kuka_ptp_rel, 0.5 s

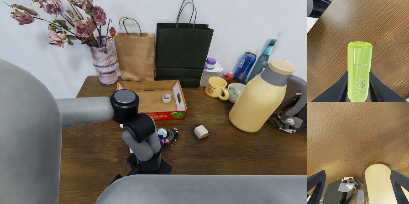R joints -45 138 -41 -140 -21 -55 -41, 250 -341 264, 0 0 -100, 50 87 0, 89. L joints -45 56 -73 -135 -43 -64 -77, 194 65 92, -24 -1 -97, 68 72 -17, 27. Torso joints 529. Base. Camera 62 58 554, 70 0 -71, 0 -100 1

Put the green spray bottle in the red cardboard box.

L: PTP_REL {A1 -1.38, A2 1.00, A3 0.55, A4 0.50, A5 3.30, A6 1.76, A7 -0.45}
L: GRIP(0.0)
